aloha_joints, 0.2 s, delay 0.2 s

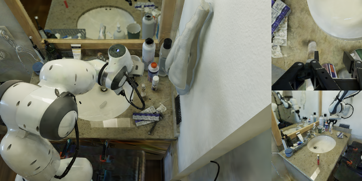R joints 13 10 -35 -136 4 154 25, 504 -220 162, 12 -13 -98, 77 64 1, 47. Camera -65 -288 1186, 46 4 -89, 7 -100 -1
[0.220, 0.176, -0.605, -2.374, 0.064, 2.697, 0.433, 0.54]

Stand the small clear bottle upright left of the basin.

[0.226, 0.163, -0.682, -2.312, -0.030, 2.655, 0.535, 0.55]
